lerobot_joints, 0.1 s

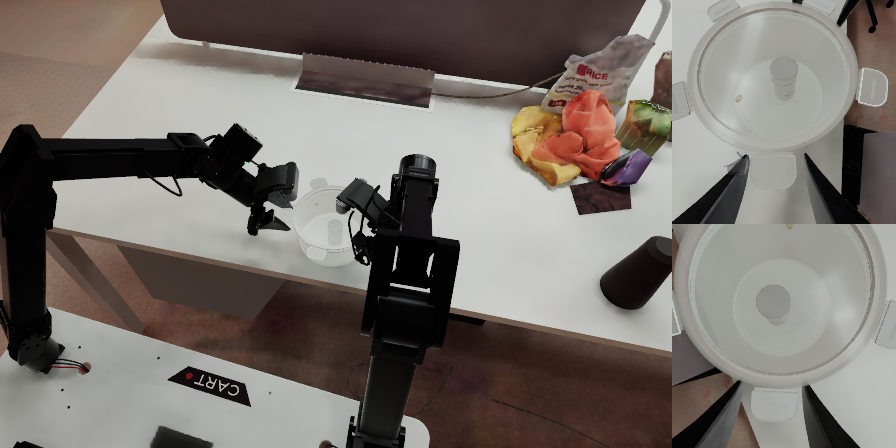R joints 7 103 75 -50 -23 -60, 368 -206 78, 14 40 -90, 93 -37 -2, 51. L joints -33 116 86 -28 24 35, 376 -27 78, 16 -61 -78, -97 -26 0, 50. Camera -138 -290 832, 56 17 -81, 29 -96 0
{"right_j1.pos": 7.1, "right_j2.pos": 103.1, "right_j3.pos": 75.4, "right_j4.pos": -49.6, "right_j5.pos": -22.8, "right_j6.pos": -60.4, "right_grip.pos": 58, "left_j1.pos": -33.5, "left_j2.pos": 115.8, "left_j3.pos": 86.0, "left_j4.pos": -27.9, "left_j5.pos": 23.9, "left_j6.pos": 34.8, "left_grip.pos": 57}

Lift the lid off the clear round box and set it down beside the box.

{"right_j1.pos": 7.1, "right_j2.pos": 103.1, "right_j3.pos": 75.4, "right_j4.pos": -49.6, "right_j5.pos": -22.8, "right_j6.pos": -60.4, "right_grip.pos": 12, "left_j1.pos": -33.5, "left_j2.pos": 115.8, "left_j3.pos": 86.0, "left_j4.pos": -27.9, "left_j5.pos": 23.9, "left_j6.pos": 34.8, "left_grip.pos": 11}
